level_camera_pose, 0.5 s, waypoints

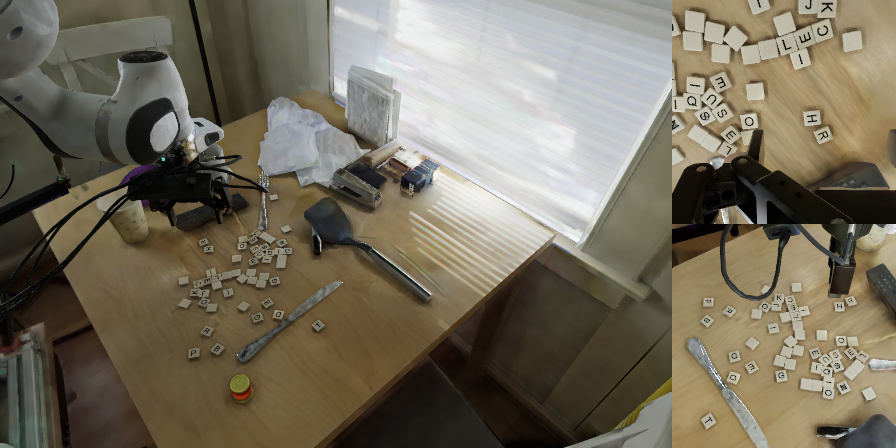R -287 621 638, 1 100 -1, -100 1 -6, 88. Camera 732, -1 70 71, 100 1 0
R428655409501600499400501494088

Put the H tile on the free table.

R427663414500600500402500482088
